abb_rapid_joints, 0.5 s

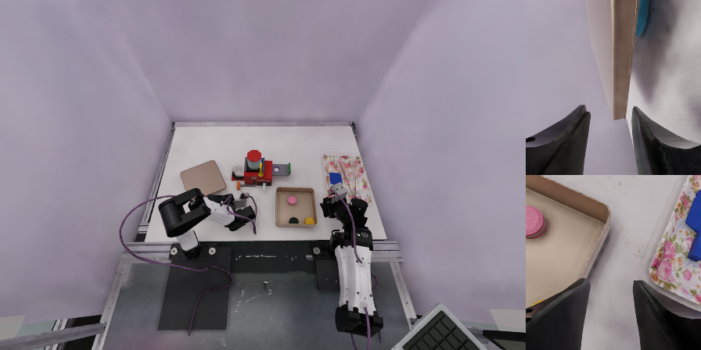R joints -9 14 17 -35 -25 -19, 191 -276 110, 83 28 -48, 36 -93 7, 38. L joints -61 98 30 -23 -76 1, 225 242 68, 84 48 -25, -22 -11 -97, 40. Camera -164 14 945, 51 -1 -86, 0 -100 1
T_ROB_R: MoveAbsJ [-9.5,14.1,16.7,-35.4,-25.0,-19.1], vmax, fine, tool0;
T_ROB_R: g_MoveTo 37.7;
T_ROB_L: MoveAbsJ [-60.8,97.8,30.1,-23.1,-75.6,0.6], vmax, fine, tool0;
T_ROB_L: g_MoveTo 39.8;

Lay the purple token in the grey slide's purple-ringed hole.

T_ROB_R: MoveAbsJ [-48.5,39.8,23.5,-57.8,-52.1,-73.2], vmax, fine, tool0;
T_ROB_R: g_MoveTo 44.1;
T_ROB_L: g_MoveTo 38.5;
